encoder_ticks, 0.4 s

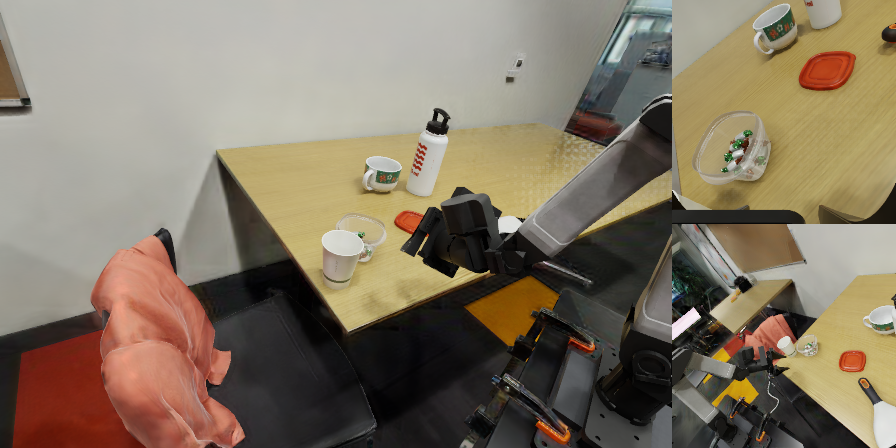R joints 1 101 30 37 35 49, 380 -64 101, 68 -57 -47, -73 -55 -40, 59. Camera 173 519 534, 49 -68 -55, -74 -65 14
2059,3198,2384,2466,2449,2607,59

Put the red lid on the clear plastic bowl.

1839,3199,2552,2220,2211,2928,35
